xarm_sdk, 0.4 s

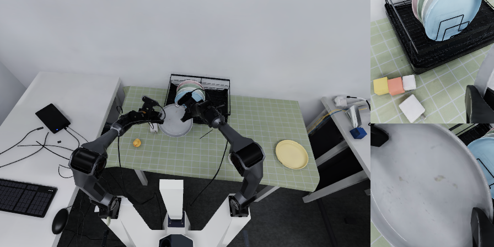R 417 -64 256, 53 30 -79, 68 -70 19, 6. L 409 84 231, 57 -47 -67, -58 -81 8, 5. Camera -191 -24 1073, 54 -3 -84, -1 -100 2
right.set_servo_cartesian([417.2, -63.9, 255.9, 166.4, -35.4, 52.2])
right.set_gripper_position(53)
left.set_servo_cartesian([409.1, 84.4, 230.9, 173.6, -47.5, -31.1])
left.set_gripper_position(41)

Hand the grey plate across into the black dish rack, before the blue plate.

right.set_servo_cartesian([417.6, -64.9, 256.2, 166.4, -35.4, 51.8])
right.set_gripper_position(0)
left.set_servo_cartesian([408.1, 84.4, 230.2, 173.1, -47.6, -30.8])
left.set_gripper_position(301)
